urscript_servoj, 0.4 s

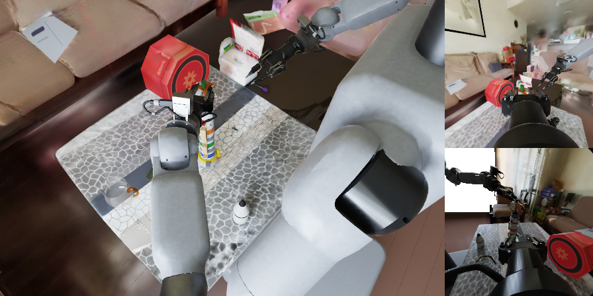R joints 28 6 -97 102 54 24 -32, 413 -203 337, 37 83 -42, 93 -35 14, 31. L joints 45 -38 6 -118 -47 18 19, 452 -11 421, 45 -85 -26, -88 -47 0, 33. Camera 28 449 992, 36 -46 -82, -79 -62 0
servoj([0.4814, 0.1112, -1.6961, 1.7783, 0.9350, 0.4188, -0.5542]) # right
rq_move(165) # right
servoj([0.7775, -0.6601, 0.1052, -2.0552, -0.8187, 0.3164, 0.3362]) # left
rq_move(159) # left

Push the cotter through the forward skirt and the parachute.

servoj([0.1440, 0.1889, -1.7101, 1.5180, 0.8875, 0.8133, -0.2847]) # right
rq_move(167) # right
servoj([0.8974, -0.4663, 0.0061, -2.1321, -0.9867, 0.4006, 0.3094]) # left
rq_move(24) # left
